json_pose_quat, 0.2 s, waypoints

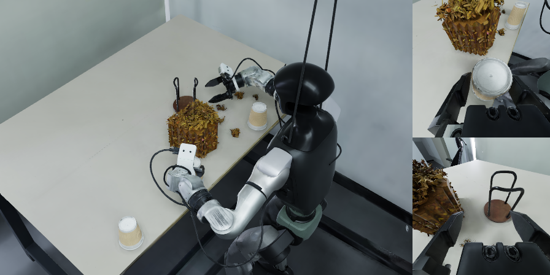R 436 -132 99, 62 70 -37, 74 -67 -3, 82. L 256 165 102, 36 -72 -59, -89 -46 2, 58. Camera -321 786 1145, 44 -52 -73, -76 -65 0
{"right": {"position": [0.436, -0.132, 0.099], "rotation": [0.240, -0.759, -0.326, -0.509], "gripper": 0.082}, "left": {"position": [0.256, 0.165, 0.102], "rotation": [0.241, 0.764, -0.462, 0.380], "gripper": 0.058}}

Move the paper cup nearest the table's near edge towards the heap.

{"right": {"rotation": [0.241, -0.759, -0.326, -0.509]}, "left": {"position": [0.260, 0.167, 0.103], "rotation": [0.241, 0.765, -0.460, 0.382], "gripper": 0.057}}
